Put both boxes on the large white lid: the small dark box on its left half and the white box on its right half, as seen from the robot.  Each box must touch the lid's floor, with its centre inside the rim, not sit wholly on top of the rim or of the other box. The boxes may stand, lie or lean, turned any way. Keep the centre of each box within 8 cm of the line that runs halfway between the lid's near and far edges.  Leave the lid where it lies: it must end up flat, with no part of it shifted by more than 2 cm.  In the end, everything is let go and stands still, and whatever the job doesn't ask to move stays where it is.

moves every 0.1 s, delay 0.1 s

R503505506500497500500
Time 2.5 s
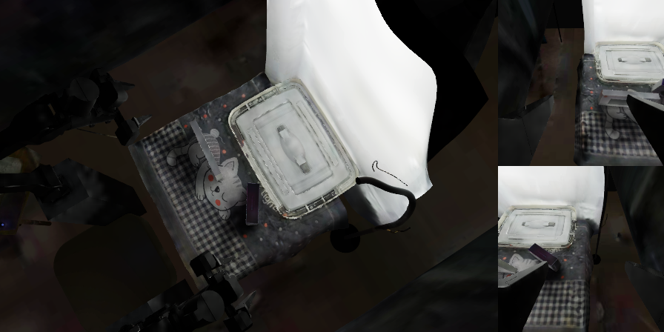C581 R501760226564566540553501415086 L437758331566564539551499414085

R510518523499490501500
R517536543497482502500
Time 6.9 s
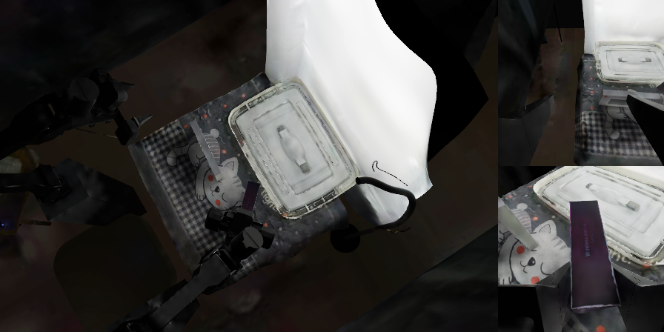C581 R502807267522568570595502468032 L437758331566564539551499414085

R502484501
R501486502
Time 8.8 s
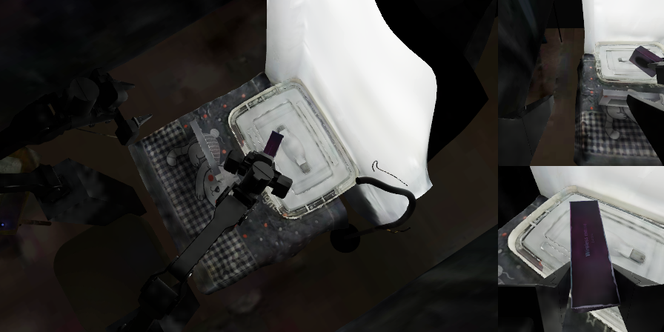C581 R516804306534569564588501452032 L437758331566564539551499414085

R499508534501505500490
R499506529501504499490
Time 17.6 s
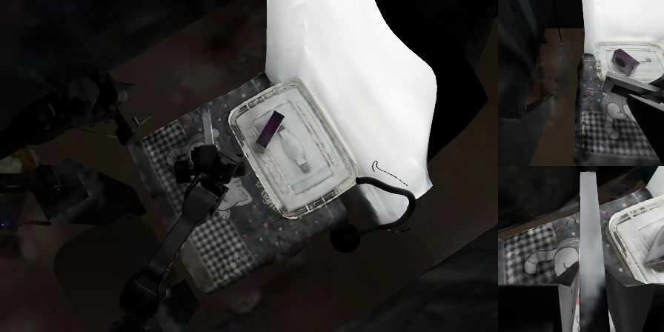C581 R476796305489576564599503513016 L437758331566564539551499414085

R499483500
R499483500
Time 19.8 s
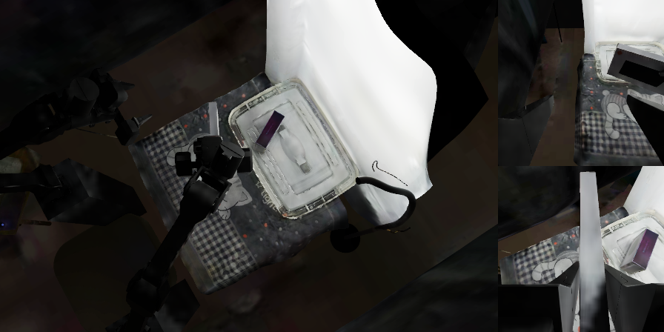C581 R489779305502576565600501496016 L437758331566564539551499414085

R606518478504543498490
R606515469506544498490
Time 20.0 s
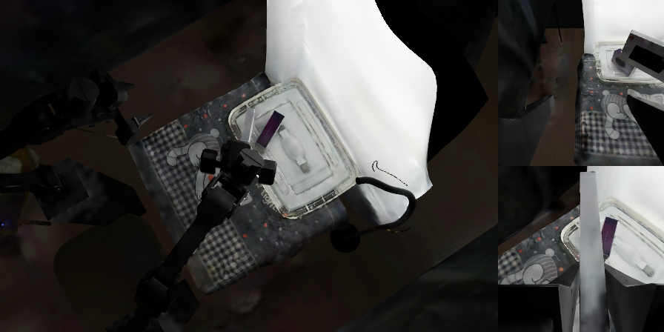C581 R510784301523575563594500467016 L437758331566564539551499414085

R596511464507541497490
R576508465507534497490
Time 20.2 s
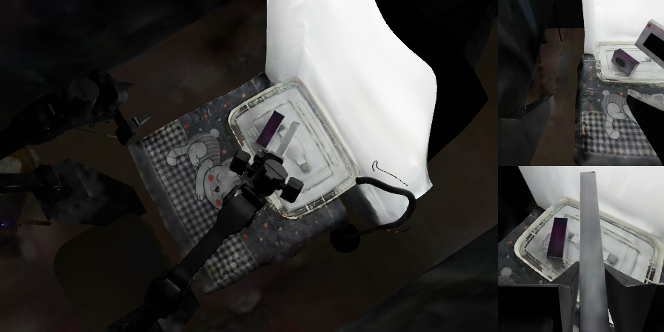C581 R531787293542571556580499440016 L437758331566564539551499414085

R547504476505522498490
R518502491502508499490
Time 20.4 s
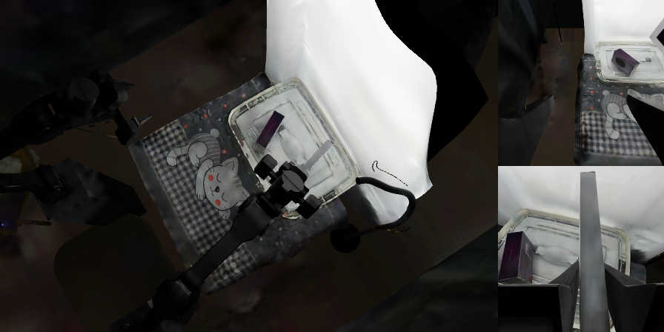C581 R542788287553568550568500427016 L437758331566564539551499414085

R502500499
hold
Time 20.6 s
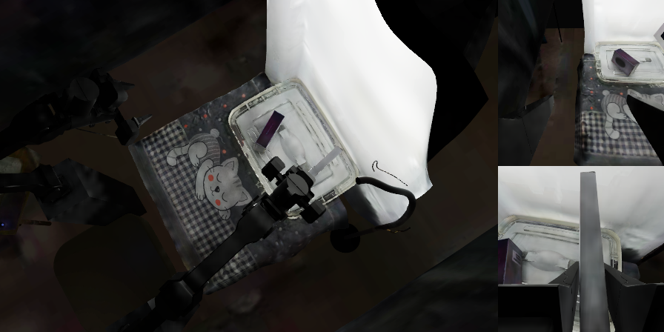C581 R542788287554568550568500426016 L437758331566564539551499414085

hold
hold
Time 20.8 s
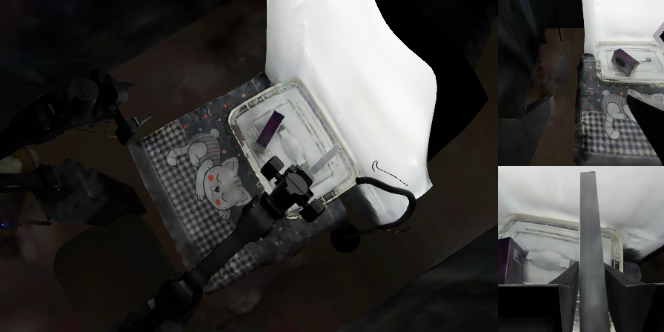C581 R542788287553568550568500427016 L437758331566564539551499414085

hold
R501505499499501501490
R502510499499501502490
R503513498498501502490
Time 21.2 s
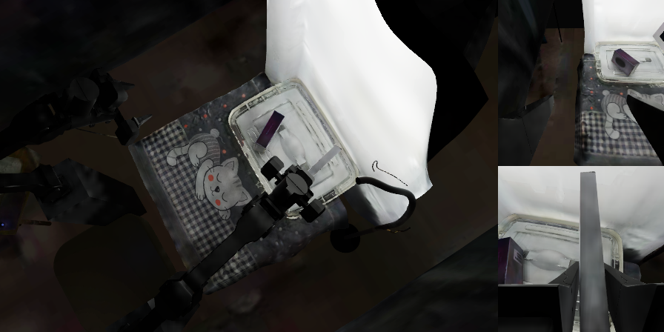C581 R542790287553569549568500427016 L437758331566564539551499414085

R502515498498501502490
R502514499498501502490
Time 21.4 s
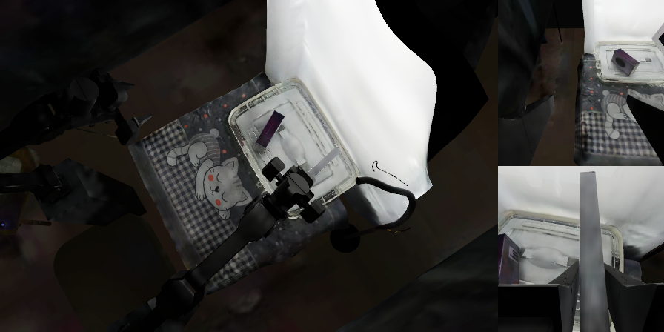C581 R543792286552571548567500426016 L437758331566564539551499414085

R502515498498500503490
R502515499498500503490
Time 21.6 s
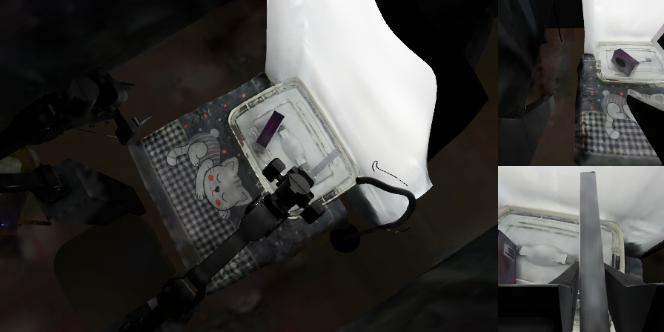C581 R543795286551572546567500426016 L437758331566564539551499414085

R502513499498501502490
R501509499
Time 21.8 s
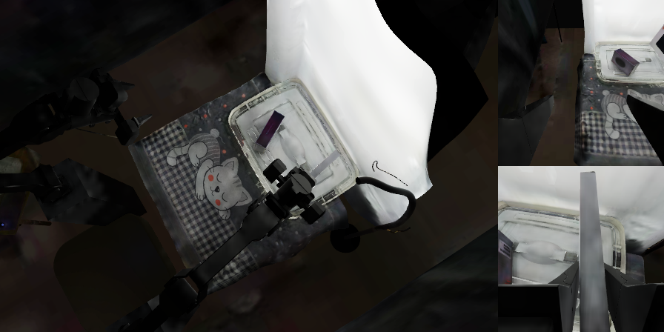C581 R543798286550574545567500426016 L437758331566564539551499414085

R500508499499500501490
R501509498498500502490
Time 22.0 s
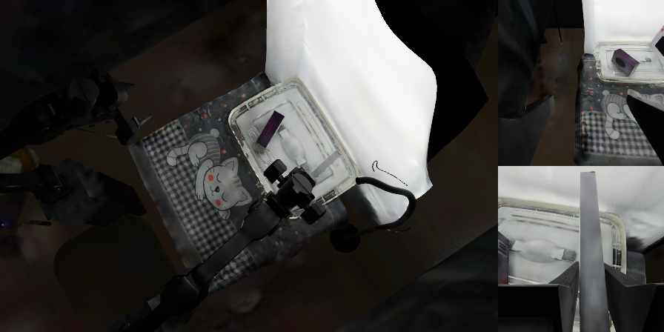C581 R543799286550574545567500425016 L437758331566564539551499414085

R502509499
R501508499
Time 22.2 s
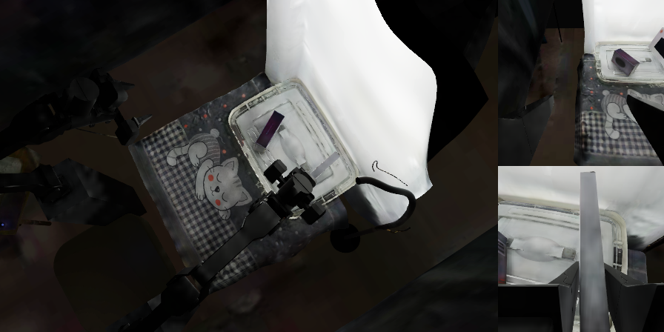C581 R543801285549576544566500425016 L437758331566564539551499414085

R501508499499501501490
R501508500
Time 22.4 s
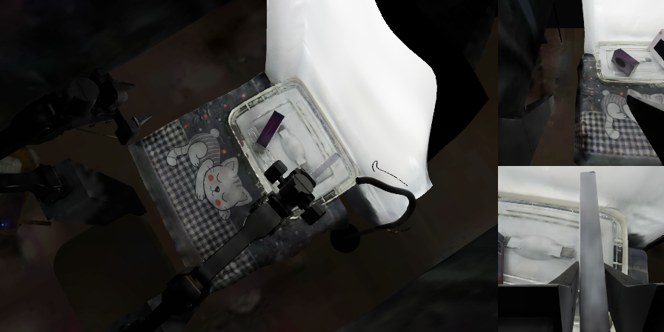C581 R543803285549576543566500425016 L437758331566564539551499414085

R501505499
R501505499
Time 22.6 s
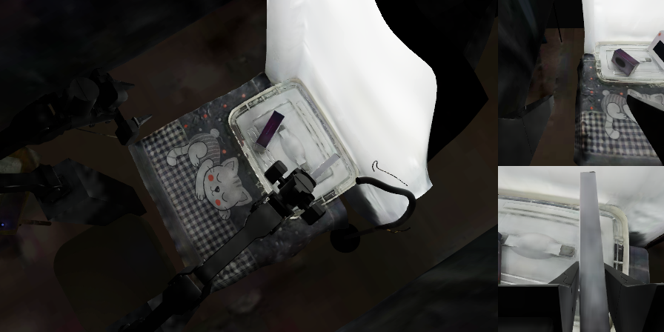C581 R544804285548576543566500425016 L437758331566564539551499414085

R500506499
R501505499
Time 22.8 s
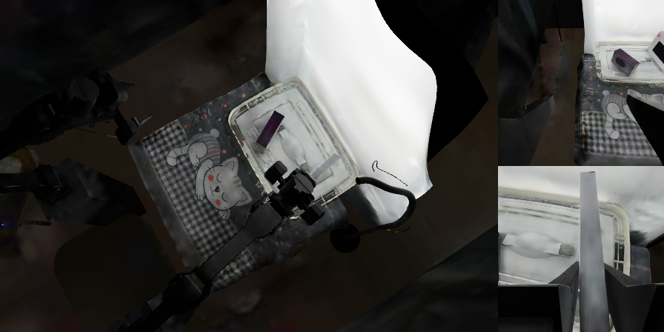C581 R544805285548576543566500425016 L437758331566564539551499414085

R500503500
R500503500
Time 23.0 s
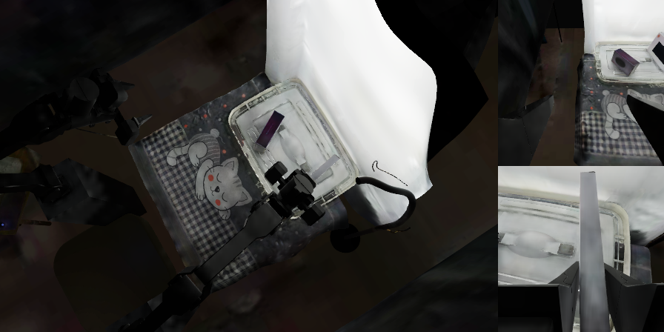C581 R544805285549576543566500425016 L437758331566564539551499414085

R500504500499500501540
R500503500500500501540
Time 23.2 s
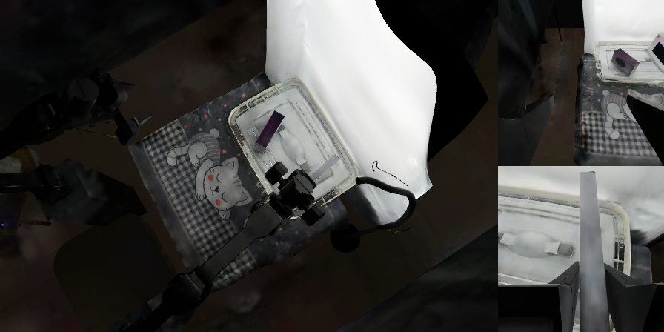C581 R544806285549576543566500425020 L437758331566564539551499414085

R500502500500500500540
R499504500499500501540
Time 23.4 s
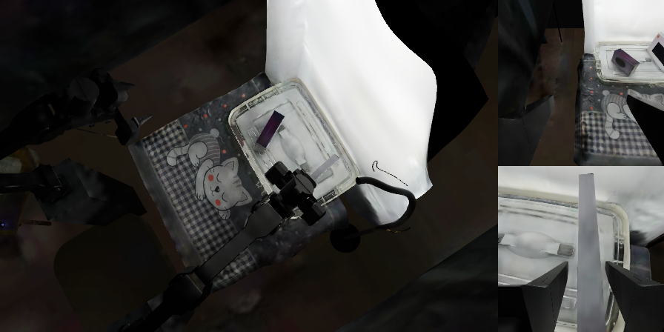C581 R544806285549576543566500425061 L437758331566564539551499414085

R499497498499500501525
R497490497500500500515
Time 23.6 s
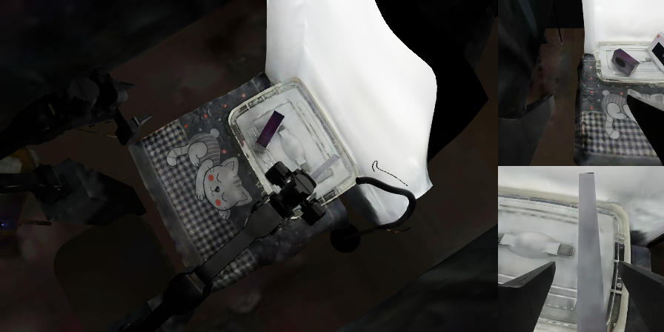C581 R544805285548577543566500425088 L437758331566564539551499414085

R498494499
hold
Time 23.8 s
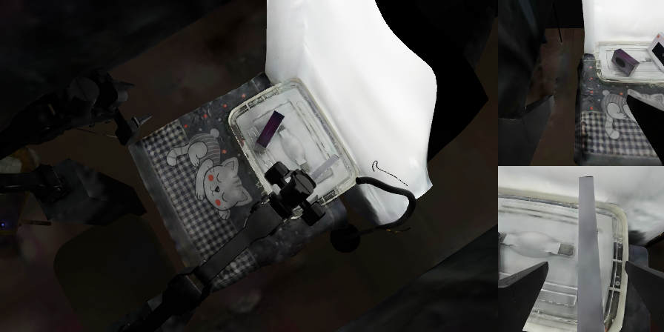C581 R543802284549576543566500425086 L437758331566564539551499414085

R500502499
R500503499
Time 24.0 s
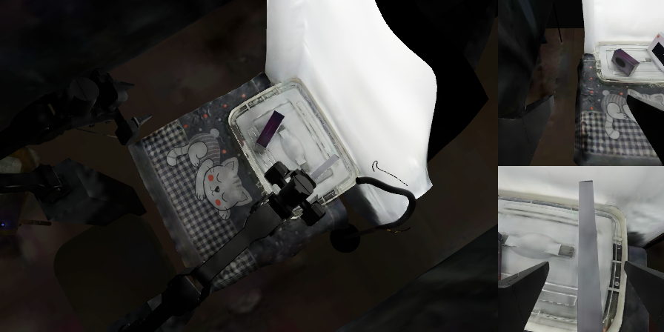C581 R543803284549576543566500425086 L437758331566564539551499414085

R499502500
hold
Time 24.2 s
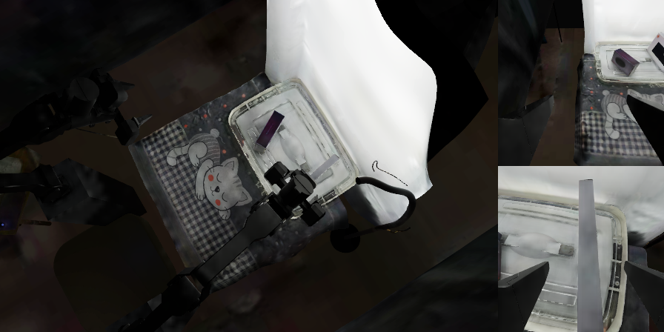C581 R543803284548576543566500425086 L437758331566564539551499414085

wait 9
R496486496
R483457487
R473433476
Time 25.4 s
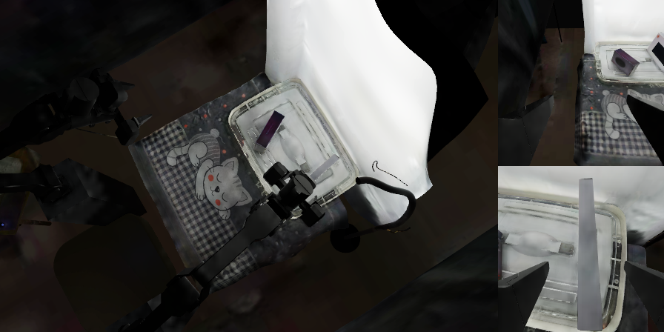C581 R541797282548577542566500425086 L437758331566564539551499414085

R475440478
R488472488
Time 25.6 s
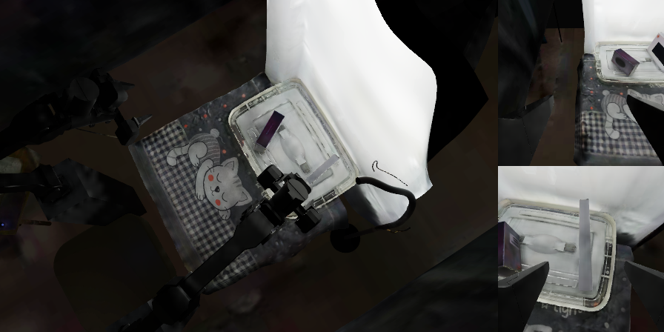C581 R536782278549576543566500425086 L437758331566564539551499414085

R497496497
hold
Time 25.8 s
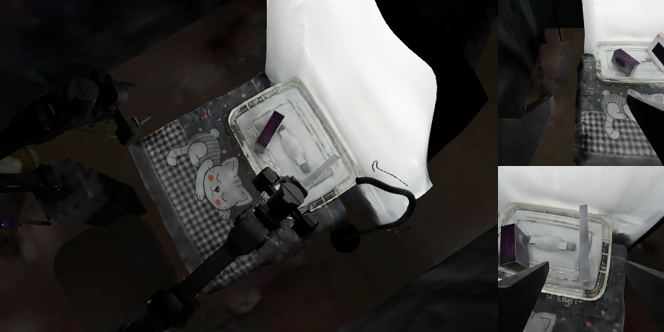C581 R535781277549576543566500425086 L437758331566564539551499414085

hold
hold
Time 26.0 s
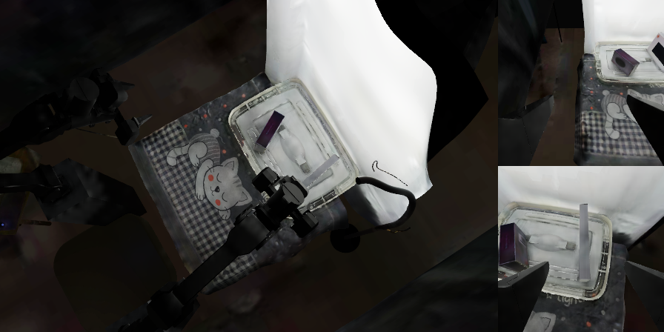C581 R535781277548576543566500425086 L437758331566564539551499414085

hold
hold
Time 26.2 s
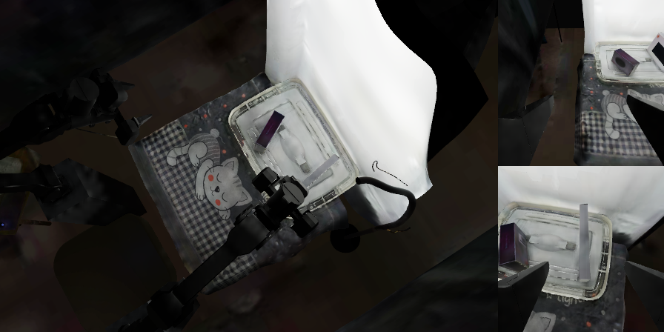C581 R535781277548576543566500425086 L437758331566564539551499414085

hold
hold
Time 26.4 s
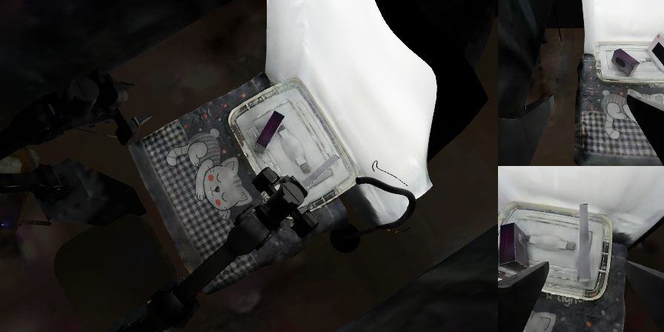C581 R535781277548576543566500425086 L437758331566564539551499414085

hold
hold
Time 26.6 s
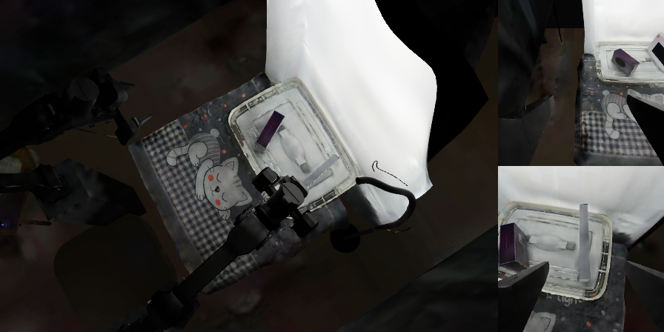C581 R535781277548576543566500425086 L437758331566564539551499414085

hold
hold
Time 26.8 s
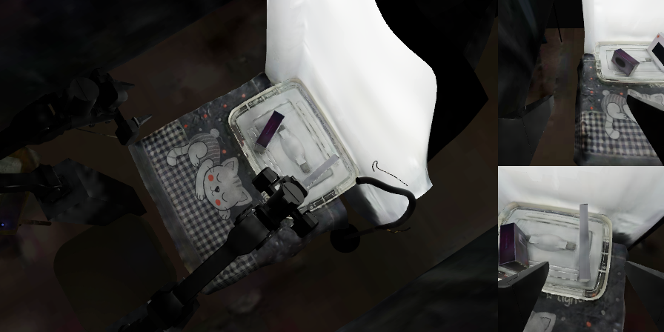C581 R535781277548576543566500425086 L437758331566564539551499414085

hold
hold
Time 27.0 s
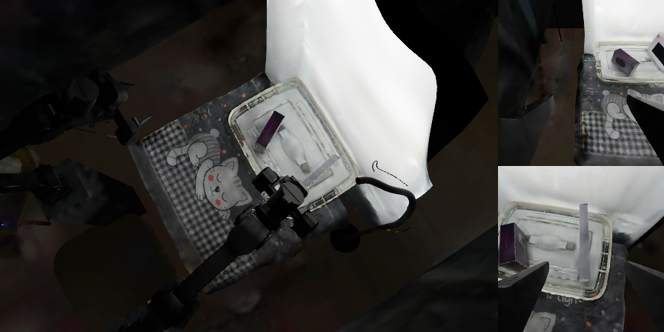C581 R535781277548576543566500425086 L437758331566564539551499414085

done
